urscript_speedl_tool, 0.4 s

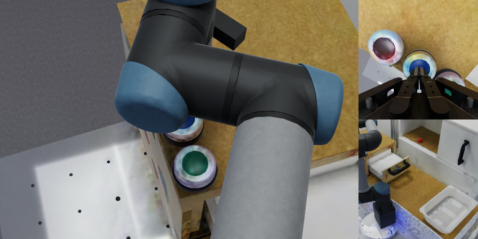R 3 706 393, 0 100 0, 77 0 -64, 1. Camera 996, 0 89 46, 100 0 0

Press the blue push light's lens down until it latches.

speedl(in_tool([0.000, 0.001, 0.009, 0.00, 0.00, 0.00]), a=5)
rq_move(255)
